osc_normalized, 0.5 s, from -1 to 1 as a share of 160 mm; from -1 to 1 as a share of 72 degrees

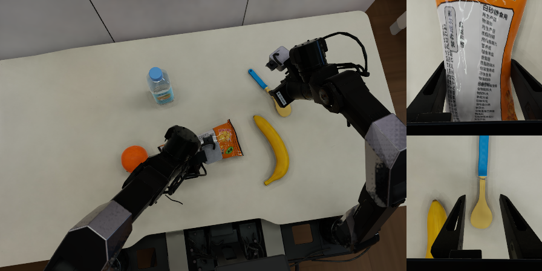R 407 -194 79, 37 24 -90, 52 -85 -1, 42. L 277 48 43, 32 -42 -85, -95 -15 -29, 70. Camera 152 45 840, 20 -3 -98, -14 -99 0

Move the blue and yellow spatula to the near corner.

[0.021, 0.012, 0.003, -0.003, -0.005, 0.008, 0.14, 0.001, -0.004, -0.018, -0.005, 0.001, 0.003, -0.89]
